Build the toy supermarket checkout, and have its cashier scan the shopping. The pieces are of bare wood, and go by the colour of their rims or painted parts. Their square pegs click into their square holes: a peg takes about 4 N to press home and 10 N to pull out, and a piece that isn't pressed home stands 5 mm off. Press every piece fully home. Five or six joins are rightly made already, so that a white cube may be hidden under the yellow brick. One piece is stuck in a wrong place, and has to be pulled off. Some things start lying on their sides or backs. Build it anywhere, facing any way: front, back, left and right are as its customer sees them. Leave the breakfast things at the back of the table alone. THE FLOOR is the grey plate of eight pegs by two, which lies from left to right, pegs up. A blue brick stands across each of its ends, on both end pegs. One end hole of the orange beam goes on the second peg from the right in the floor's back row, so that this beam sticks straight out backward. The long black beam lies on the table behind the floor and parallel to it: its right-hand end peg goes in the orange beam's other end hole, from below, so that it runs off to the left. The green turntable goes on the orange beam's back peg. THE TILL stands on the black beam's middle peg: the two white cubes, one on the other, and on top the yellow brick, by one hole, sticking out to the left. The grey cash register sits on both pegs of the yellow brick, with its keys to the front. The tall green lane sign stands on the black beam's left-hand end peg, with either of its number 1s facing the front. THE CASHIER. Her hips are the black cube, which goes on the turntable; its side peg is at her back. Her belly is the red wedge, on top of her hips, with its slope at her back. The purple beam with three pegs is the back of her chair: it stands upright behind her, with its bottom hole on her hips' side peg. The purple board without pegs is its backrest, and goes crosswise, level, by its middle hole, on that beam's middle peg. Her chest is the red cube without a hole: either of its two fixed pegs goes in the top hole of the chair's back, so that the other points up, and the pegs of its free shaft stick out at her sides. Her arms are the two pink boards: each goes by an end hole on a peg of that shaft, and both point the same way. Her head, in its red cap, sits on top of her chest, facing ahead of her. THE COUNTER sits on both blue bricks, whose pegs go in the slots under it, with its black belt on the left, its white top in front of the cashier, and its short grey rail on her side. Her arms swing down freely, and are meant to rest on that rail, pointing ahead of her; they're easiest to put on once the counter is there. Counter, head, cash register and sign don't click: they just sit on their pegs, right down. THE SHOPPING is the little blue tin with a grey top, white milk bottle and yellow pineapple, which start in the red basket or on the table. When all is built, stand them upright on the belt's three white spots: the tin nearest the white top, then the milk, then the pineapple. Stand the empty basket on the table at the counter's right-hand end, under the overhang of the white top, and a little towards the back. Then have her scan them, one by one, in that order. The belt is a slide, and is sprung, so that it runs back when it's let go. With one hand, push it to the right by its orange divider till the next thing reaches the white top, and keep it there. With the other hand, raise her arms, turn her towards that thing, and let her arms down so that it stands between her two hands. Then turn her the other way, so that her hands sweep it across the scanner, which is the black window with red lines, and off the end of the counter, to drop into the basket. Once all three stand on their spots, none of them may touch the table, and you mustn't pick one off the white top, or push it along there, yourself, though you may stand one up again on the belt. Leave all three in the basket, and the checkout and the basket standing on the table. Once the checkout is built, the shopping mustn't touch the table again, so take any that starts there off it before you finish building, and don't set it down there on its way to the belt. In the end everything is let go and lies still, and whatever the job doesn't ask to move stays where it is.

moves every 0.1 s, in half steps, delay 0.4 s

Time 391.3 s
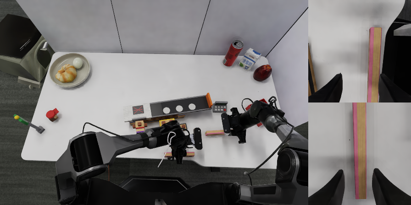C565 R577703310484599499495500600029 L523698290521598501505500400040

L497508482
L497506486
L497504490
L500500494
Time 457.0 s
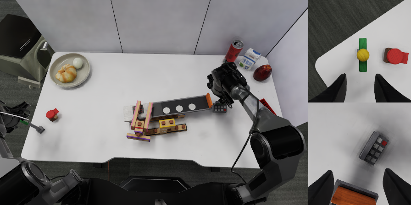C565 R567685345522596515546503411054 L371668312471593522558499582030

R521520491498534496500
R517514489498526496500
R517510489498520496500
R517510489496516494500
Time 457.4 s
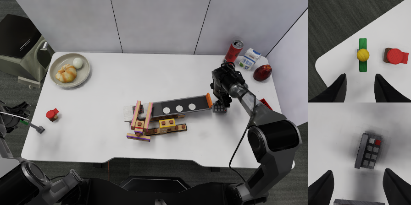C565 R570691344524597508520504402054 L371668312471593522558499582030

R515512487496516494500
R515514487496514494500
R515512485496514494500
R515508489496510494500
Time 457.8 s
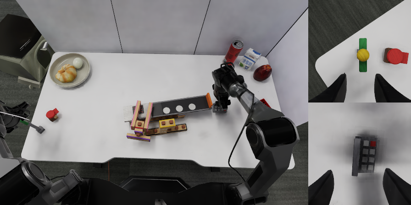C565 R571694344525597505506504400054 L371668312471593522558499582030

R511502491496506496500
R512498493
R510496493
R508496494
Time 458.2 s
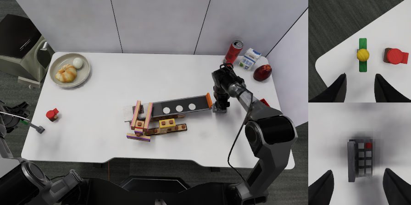C565 R573697342525597502496503400054 L371668312471593522558499582030

R508496494
R506496496
R506496496
R504496498
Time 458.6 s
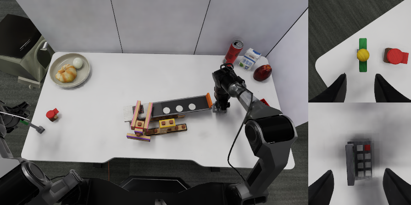C565 R573697342525597501494502400054 L371668312471593522558499582030

hold
hold
hold
hold
